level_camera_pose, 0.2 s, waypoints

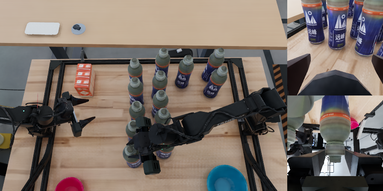R -55 779 157, -81 57 -14, 17 0 -99, 39. L -240 882 348, 87 31 39, 41 1 -91, 80. Camera 1018, -1 91 42, 100 1 0
R486695289419557486517500401039 L440721337587531539541501409080

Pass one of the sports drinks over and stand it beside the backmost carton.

R486694289418555486517500401000
